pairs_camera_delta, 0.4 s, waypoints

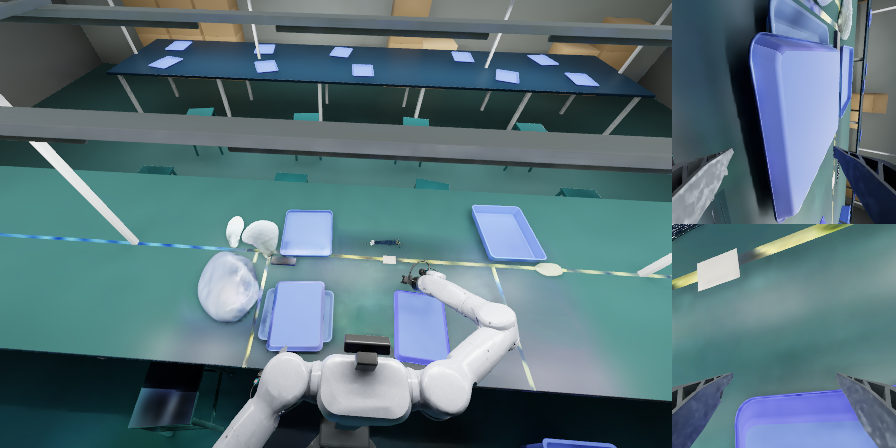R 376 303 1340, -11 22 97, 94 35 3, 82. L -205 550 1111, 12 -32 94, 11 -94 -33, 83. Camera 1276, 1 -64 -77

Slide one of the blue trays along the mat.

R: position x=+0 y=+0 z=+0 | L: position x=+23 y=-3 z=+1 rotation rx=-0.5 ry=+2.2 rz=-5.0
